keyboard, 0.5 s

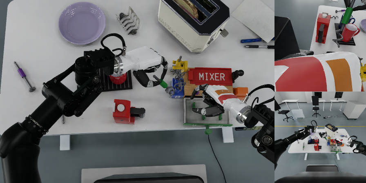R 178 877 198, -84 54 -6, -13 -8 99, 28, tips -50 107 196, -57 157 213, -55 106 159, -75 108 152, -96 111 146. L 72 819 256, 68 49 -54, 60 4 80, 11, tips 35 119 187, 39 164 195, 42 129 142, 58 138 132, 77 146 123. Camera 1075, 0 97 26, 100 0 0

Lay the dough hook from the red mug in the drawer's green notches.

R> a20 r19 w15 k5 e8 j12 z6 L> d24 f3 s12 k4 e4 l4 x11
